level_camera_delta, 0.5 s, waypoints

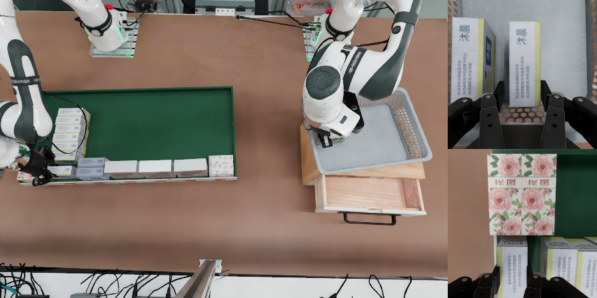R -618 944 230, 0 100 1, -2 -1 100, 33. L 320 810 319, 34 94 3, 11 0 -99, 50. Camera 1071, 0 95 32, 100 0 0

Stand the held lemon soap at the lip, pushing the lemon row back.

R503501499499499500467 L499501498500500500499
